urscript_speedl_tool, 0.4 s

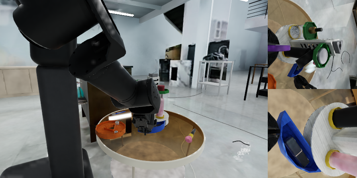R 58 331 605, 11 74 67, 99 -1 -16, 9. L -123 96 890, 77 54 -35, -41 0 -91, 10. Camera 377, 0 21 98, 100 -1 0

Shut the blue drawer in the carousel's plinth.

speedl(in_tool([0.058, -0.075, 0.051, -0.45, -0.01, 0.48]), a=5) # right
rq_move(255) # right
speedl(in_tool([0.000, 0.000, 0.000, 0.00, 0.00, 0.00]), a=5) # left
rq_move(255) # left
